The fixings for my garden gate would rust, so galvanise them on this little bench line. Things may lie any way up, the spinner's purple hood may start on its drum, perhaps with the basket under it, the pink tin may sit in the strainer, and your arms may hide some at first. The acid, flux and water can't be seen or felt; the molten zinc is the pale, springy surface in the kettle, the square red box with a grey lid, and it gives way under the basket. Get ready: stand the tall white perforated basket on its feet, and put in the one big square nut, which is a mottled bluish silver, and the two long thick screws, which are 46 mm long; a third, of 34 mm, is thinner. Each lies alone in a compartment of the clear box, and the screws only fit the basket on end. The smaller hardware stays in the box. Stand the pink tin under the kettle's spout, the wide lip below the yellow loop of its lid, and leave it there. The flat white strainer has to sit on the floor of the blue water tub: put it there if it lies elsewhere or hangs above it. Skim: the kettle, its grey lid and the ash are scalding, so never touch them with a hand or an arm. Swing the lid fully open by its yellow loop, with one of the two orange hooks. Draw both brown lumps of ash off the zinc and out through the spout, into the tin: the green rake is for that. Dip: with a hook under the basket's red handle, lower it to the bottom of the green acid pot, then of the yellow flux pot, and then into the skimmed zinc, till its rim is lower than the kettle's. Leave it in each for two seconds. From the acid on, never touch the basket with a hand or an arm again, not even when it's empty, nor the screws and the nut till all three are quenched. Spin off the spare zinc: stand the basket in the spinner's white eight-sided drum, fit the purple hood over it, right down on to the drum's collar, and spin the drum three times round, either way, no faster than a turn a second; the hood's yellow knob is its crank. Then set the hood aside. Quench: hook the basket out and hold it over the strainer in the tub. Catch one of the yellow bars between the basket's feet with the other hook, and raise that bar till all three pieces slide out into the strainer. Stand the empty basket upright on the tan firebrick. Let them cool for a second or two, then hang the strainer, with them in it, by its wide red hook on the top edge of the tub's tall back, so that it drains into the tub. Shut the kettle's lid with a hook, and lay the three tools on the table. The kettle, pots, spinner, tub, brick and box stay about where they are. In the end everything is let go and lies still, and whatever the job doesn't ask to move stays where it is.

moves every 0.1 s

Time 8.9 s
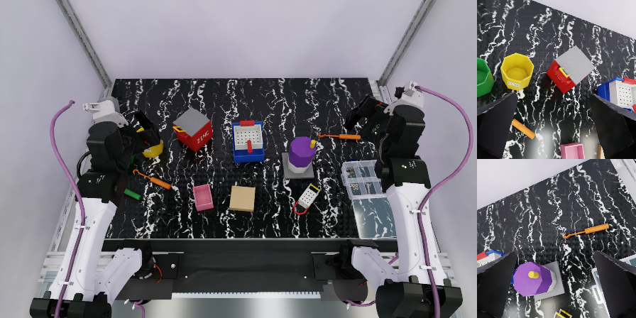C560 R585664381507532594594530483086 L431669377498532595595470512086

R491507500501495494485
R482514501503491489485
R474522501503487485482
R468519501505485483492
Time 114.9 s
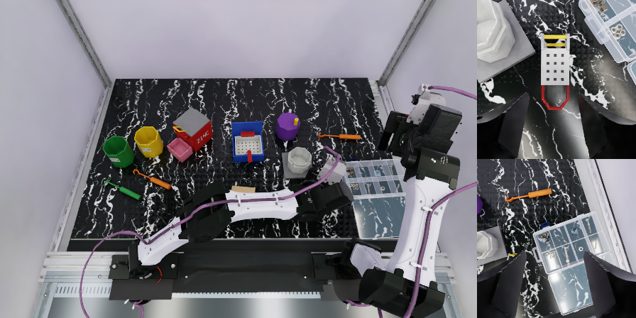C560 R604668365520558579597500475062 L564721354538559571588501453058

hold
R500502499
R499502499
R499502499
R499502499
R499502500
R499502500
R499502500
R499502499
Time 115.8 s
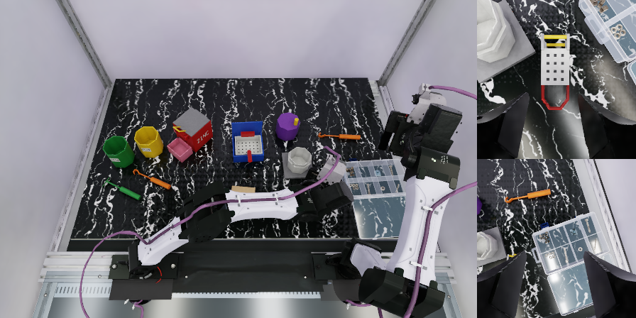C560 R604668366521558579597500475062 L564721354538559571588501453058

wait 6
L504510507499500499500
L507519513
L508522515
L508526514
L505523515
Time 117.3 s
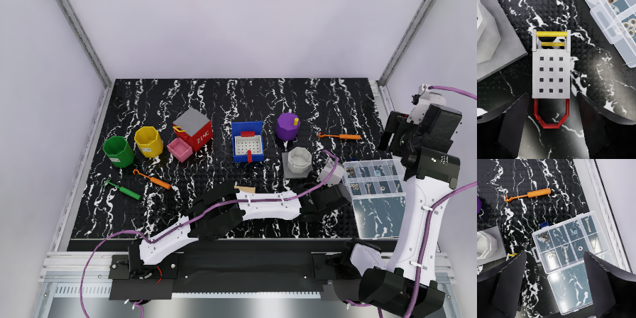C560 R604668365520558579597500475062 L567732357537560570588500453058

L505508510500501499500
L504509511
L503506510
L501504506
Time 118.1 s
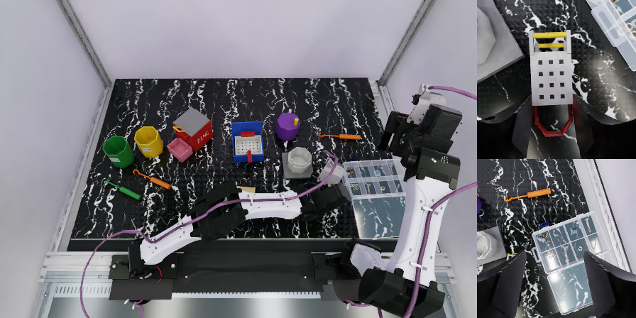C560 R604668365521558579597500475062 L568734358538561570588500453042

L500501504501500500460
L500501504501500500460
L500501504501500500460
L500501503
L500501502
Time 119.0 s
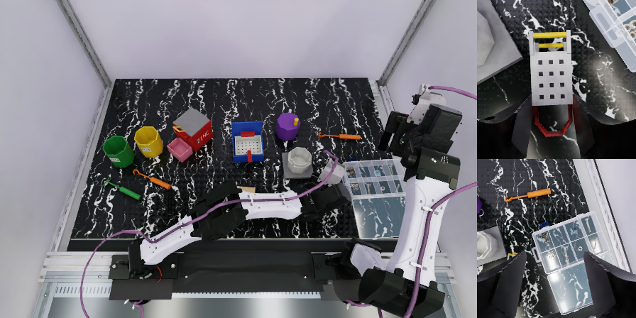C560 R604668365521558579597500475062 L569734359538560570588500452042

hold
L499501500
L499501500
L499501501
L499501500
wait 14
L495486499499499502490
L491472498498498503490
L478462491493494500490
L467452484490490496490
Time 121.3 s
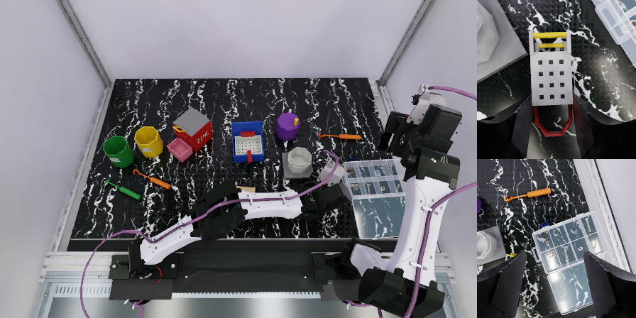C560 R604668365521558579597500475062 L567734358536562570588502453042

L457442478487486490490
L454432475485483484490
L454434478485482482490
L459443481485482481490
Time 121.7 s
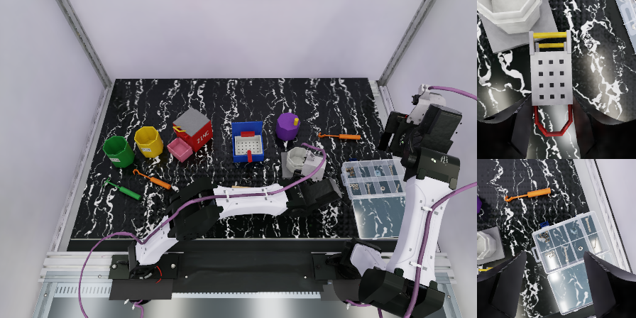C560 R604668365521558579597500475062 L552719352530567567594489469042

L468460484487486485490
L466471485485487487490
L463474485483487487490
L468477487485490489490
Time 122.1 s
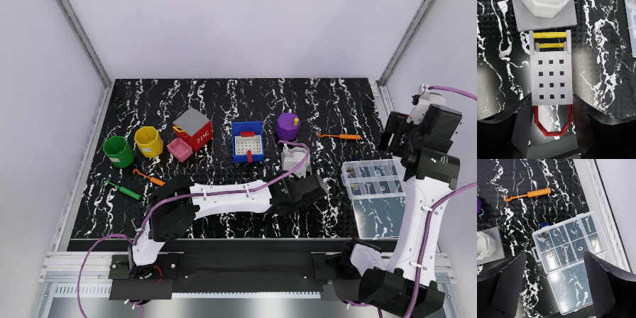C560 R604668365521558579597500475062 L542714349528572564596477484042

L467471487485488486490
L468468486484487484490
L460472483482486484490
L457472484480485484490
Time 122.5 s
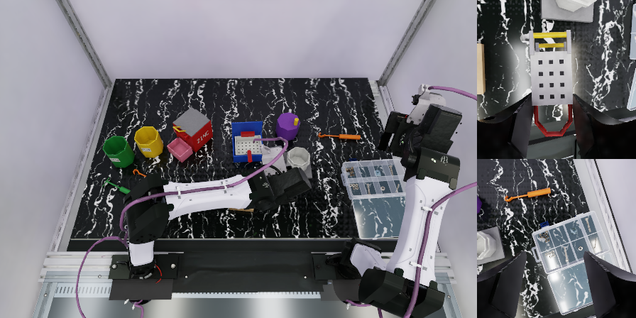C560 R604668365521558579597500475062 L532708347528576559594465501042

L458473485480484483490
L459476485479484483490
L459481484478485484490
L460484483478485484490
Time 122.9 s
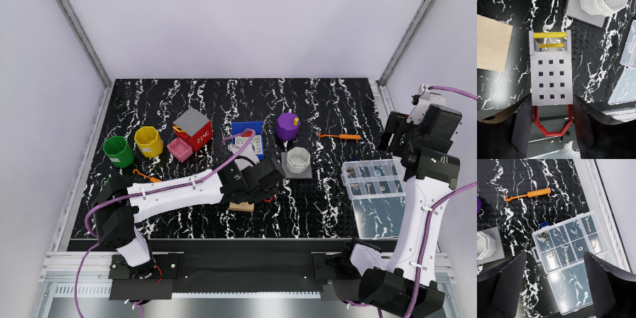C560 R604668365521558579597500475062 L519703345529581551586454523042

L461485484478485484490
L462487484478485484490
L463488485479486485490
L464489486479487485490
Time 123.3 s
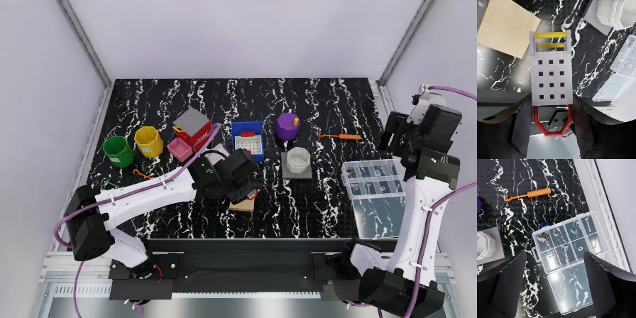C560 R604668365521558579597500475062 L507701345532584543574449545042

L465491486479487485490
L466492486479488484490
L468494487479488484490
L470495487479488484490
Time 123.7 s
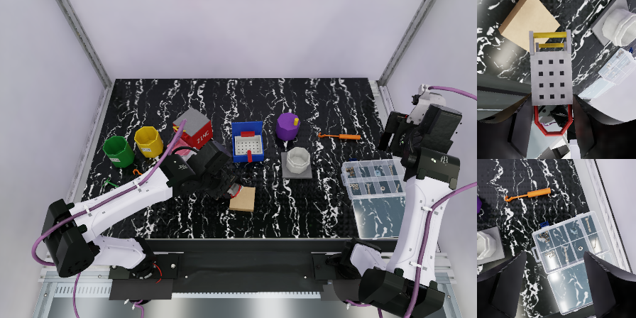C560 R604668365521558579597500475062 L496700345535586537560449562042

L472496488479488483490
L473497489479488483490
L474498490479488482490
L476498491479488482490
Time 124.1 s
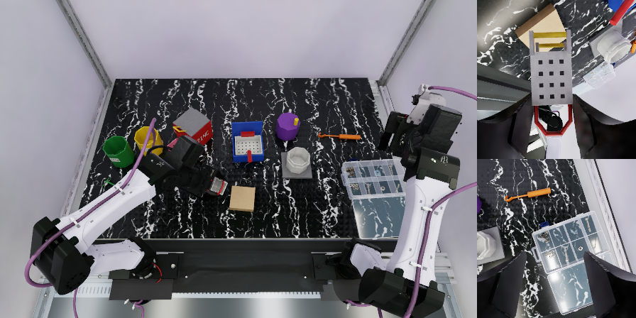C560 R604668365521558579597500475062 L485701347539587531541454578042

L478499492479489481490
L479500492479489481490
L481502494480489481490
L483503495480489480490
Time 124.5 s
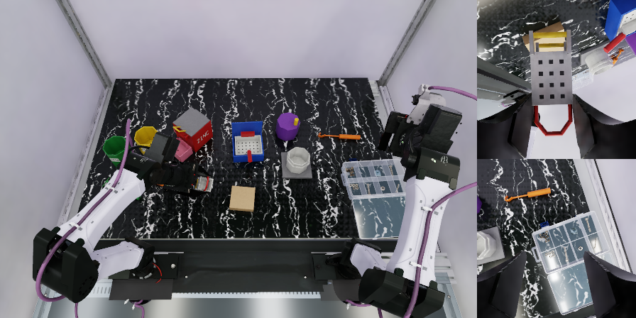C560 R604668365521558579597500475062 L474704350545586524517465592042

L485504499482489480490
L486506504483489479490
L489510508485489480490
L494510511487490481490
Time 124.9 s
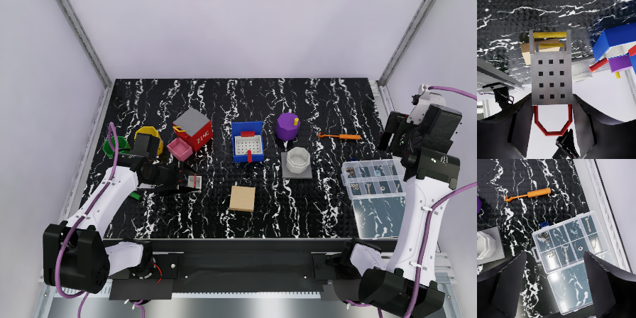C560 R604668365521558579597500475062 L465710354551584520497479598042

L499505511491492482490
L503503509493494484490
L505502506494496486490
L506502502493497487490
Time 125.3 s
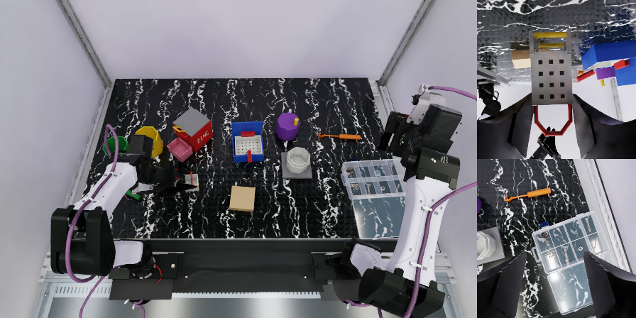C560 R604668365521558579597500475062 L462715358555581519487486598042

L506501500494497488490
L506499499494498489490
L506498498494498490490
L507498498494498490490
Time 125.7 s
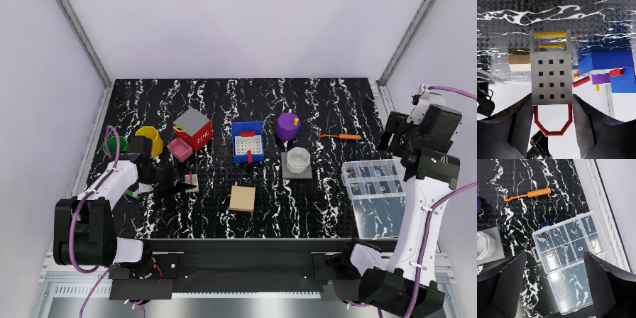C560 R604668365521558579597500475062 L461718360556581518484490598042

L507498498494498490490
L507495498496498490490
L508493495496500490490
L509491493497501490490
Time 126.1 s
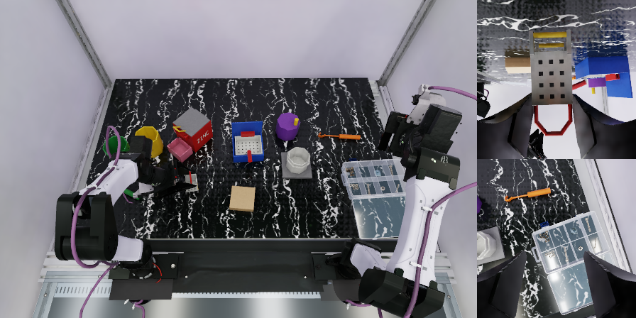C560 R604668365521558579597500475062 L461720361556581517481492598042

L509490492497501491490
L509490492497501491490
L509490492498501491490
L509490493498501491490
L509490492498501491490
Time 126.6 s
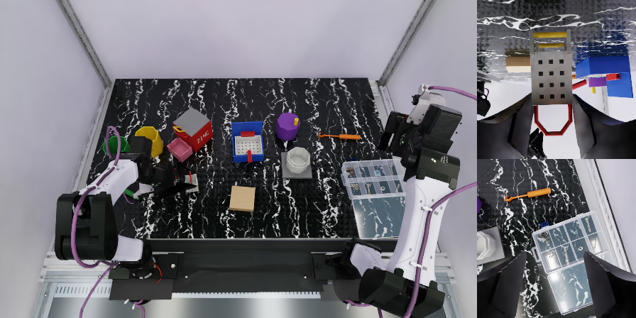C560 R604668365521558579597500475062 L461720361556581517481493598042

L508490493498501492490
L507491494498501493490
L505492495499501495490
L504494497499501496490
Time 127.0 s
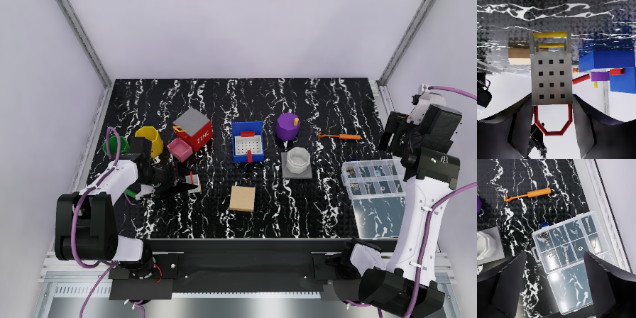C560 R604668365521558579597500475062 L462718359561578515481496598042

L502496498
hold
hold
hold
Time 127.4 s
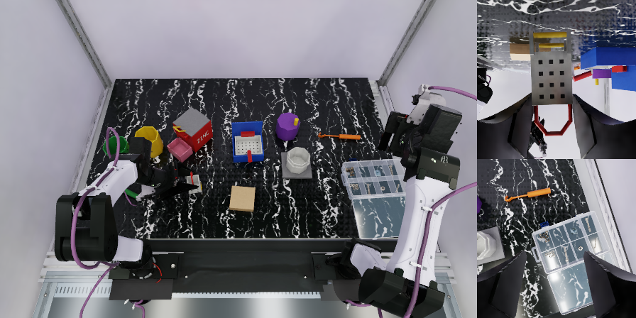C560 R604668365521558579597500475062 L463717359563576514482497598042

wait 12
L500506504502500500490
L501511506503501499490
L501513507504501499490
L501516503
L501516499500501499490
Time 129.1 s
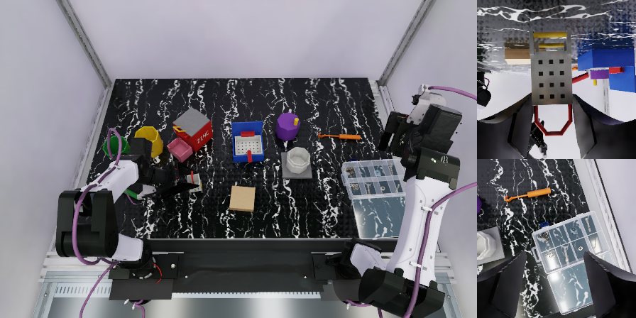C560 R604668365521558579597500475062 L463720361563576516482494598042

L501514497
L501512497
L502512496498501499490
L502513496
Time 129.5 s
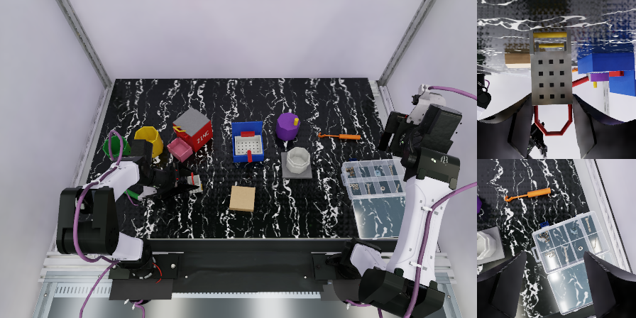C560 R604668365521558579597500475062 L463722361563576516482494598042

L502512496
L501510496
L501507496499500500490
L501506497499500500520
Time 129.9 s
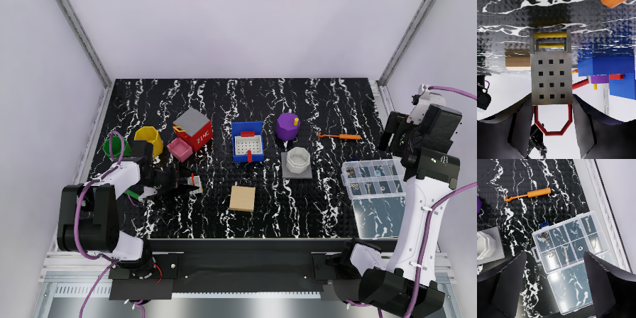C560 R604668365521558579597500475062 L463723361563576516482495598042

L501506496499500499520
L501506496498500499519
L501505496
L501503497
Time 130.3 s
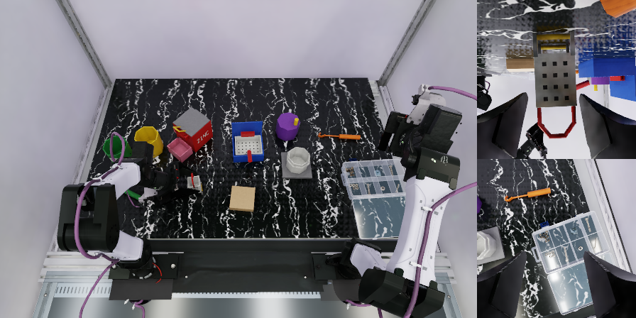C560 R604668365521558579597500475062 L463724360563576515482495598061

L501502498
hold
hold
hold
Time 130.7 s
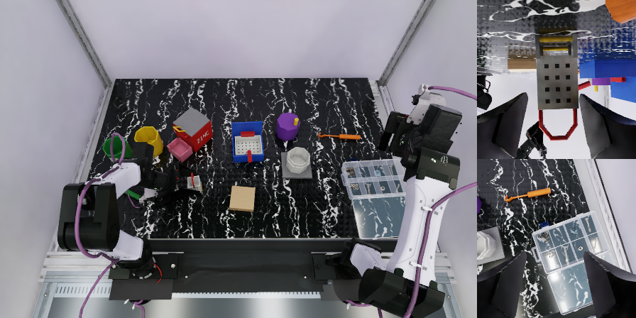C560 R604668365521558579597500475062 L463725360564576515482496598061

hold
hold
R504514500499507502495 L497491498499500501500
R507529499498513503495 L495483495498501501500
R508529499498513503500 L495482495
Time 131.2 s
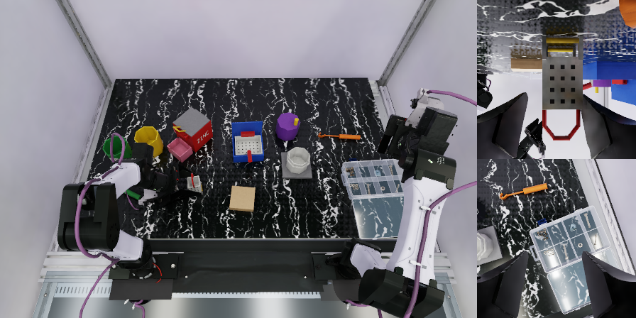C560 R605672365523560577596500472058 L463725358564576513481499598061

R509530499498515503500 L494473496500501500500
R511526502500516502500 L494468495501502499500
R509519503501513501500 L495472495
R507525502499513502495 L494468495502504500500
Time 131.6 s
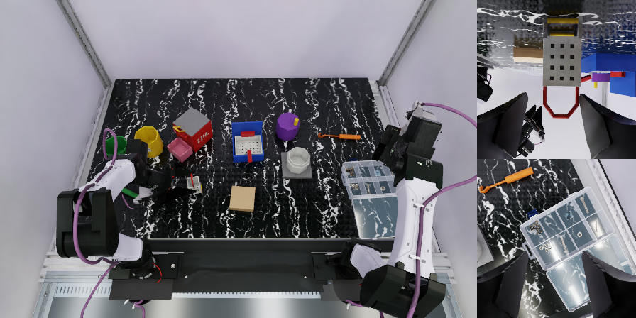C560 R607684363530566569591501460058 L461719358564576512481501598061

R508527504499513503495 L493465493503505500500
R507528505498512503500 L493465494504505500500
R507536503496512504500 L488467496507507506500
R506537502496513504500 L485473497509510511500
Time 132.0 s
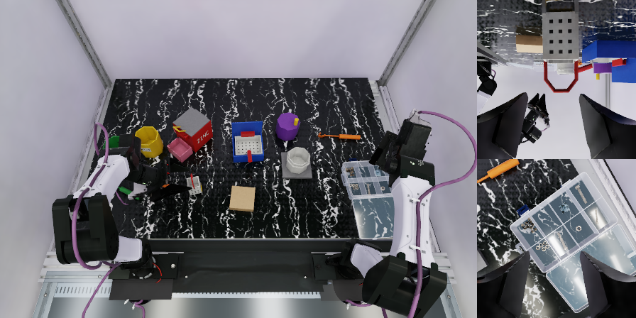C560 R608695363535571561586501449054 L458711357564576512484498599061

R505529502498511502500 L485480499509509512500
R504532500496510502500 L483484502511510515500
R503534499494508502500 L482487502512510516500
R503533498494507502500 L483486504512510516500
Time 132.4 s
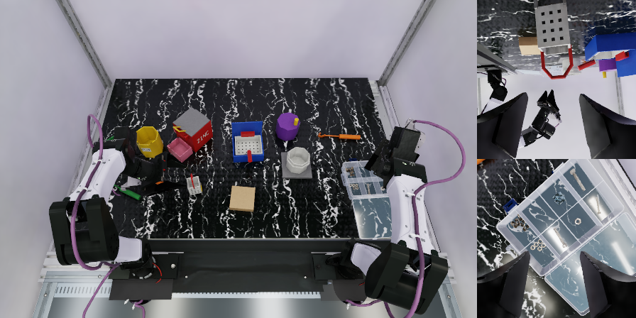C560 R609706361537576553582500443054 L455707358559580512493490599061

R503521498496505502500 L482484506514512518500
R503505501500504500500 L481483508516513520500
R504495504502503499500 L481481507517516522500
R503495504502503499500 L481480506518517523500
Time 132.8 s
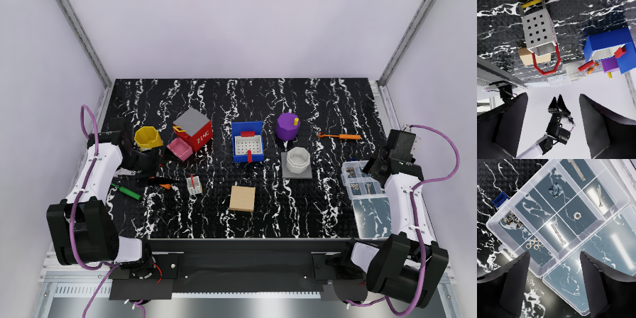C560 R609710361537578550581499441054 L452704360551585516503479598061

R503495503502502499500 L481479505517518523500
R503495503 L481479504517518523500
R503495503 L480479504517518523500
R503495503 L479479504517518523500
